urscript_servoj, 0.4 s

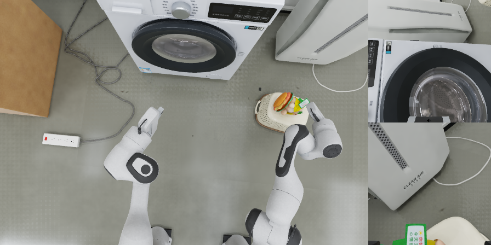R joints 10 48 -41 -71 52 151 47, 820 -513 367, 68 -20 -70, -58 -73 -36, 78. L joints 9 4 -7 -96 -76 149 -141, 715 240 627, 83 -48 -26, -23 13 -97, 0. Camera 595 139 1452, 10 1 -99, 10 -100 0
servoj([0.1788, 0.8330, -0.7092, -1.2374, 0.9015, 2.6356, 0.8121]) # right
rq_move(0) # right
servoj([0.1583, 0.0656, -0.1277, -1.6758, -1.3287, 2.5949, -2.4641]) # left
rq_move(255) # left

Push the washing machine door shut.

servoj([0.2135, 0.7327, -0.7567, -1.3018, 0.8569, 2.5408, 0.8106]) # right
